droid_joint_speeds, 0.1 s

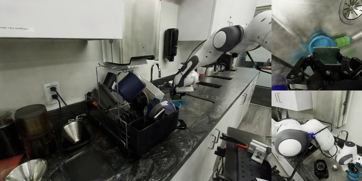R joints -42 62 -1 -80 -7 159 14, 580 -523 -32, 18 -22 -96, 78 62 0, 67. Camera 251 562 442, 55 -77 -34, -82 -58 -1

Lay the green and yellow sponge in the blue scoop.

[-0.02, 0.34, 0.01, 0.35, 0.01, -0.02, -0.02, 0.42]
